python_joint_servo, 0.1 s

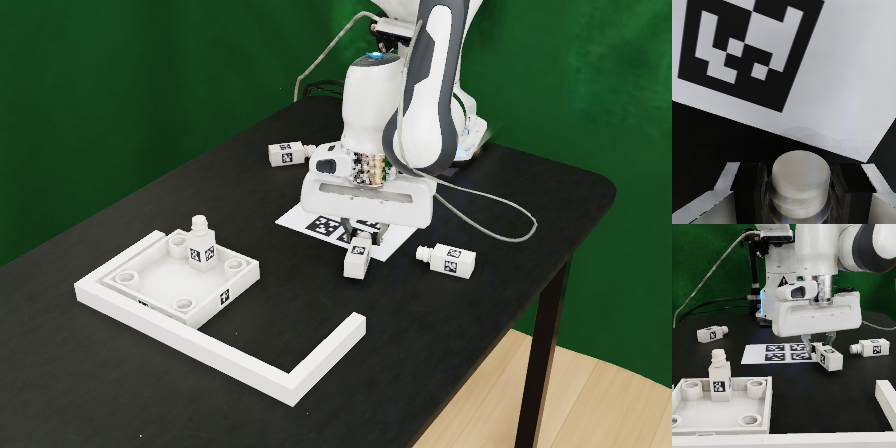R joints 44 24 -15 -151 104 176 -49, 332 70 35, 11 2 -99, -34 94 -2, 24. Camera 1278 619 770, -71 -45 -55, -54 84 0
arm.servo_j([0.763, 0.421, -0.264, -2.633, 1.811, 3.079, -0.861])
arm.gripper.move(0.024)

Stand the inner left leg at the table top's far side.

arm.servo_j([0.760, 0.350, -0.355, -2.667, 1.215, 3.091, -0.398])
arm.gripper.move(0.000)
